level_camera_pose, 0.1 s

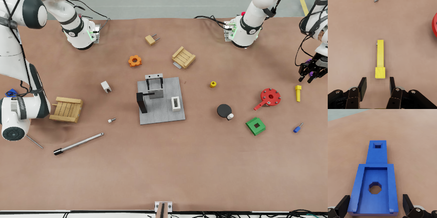R -810 912 333, -55 64 54, 69 -1 72, 89. L 771 868 484, -8 91 -41, -98 0 20, 44. Camera 932, -2 94 34, 100 2 0
R298728333445564554569499572089 L693717371492591459402500520044

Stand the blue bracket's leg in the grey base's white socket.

R295730334445564554570500572089
